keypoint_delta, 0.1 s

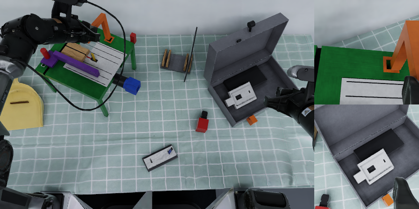R 328 539 250, 10 71 70, 99 -3 -11, 29. L -169 584 459, 38 71 59, 90 -15 -41, 14. Camera 847, 3 93 37, 100 -3 0

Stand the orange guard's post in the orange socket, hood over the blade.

R500500500495500500504500500 L500501500489501505514497494
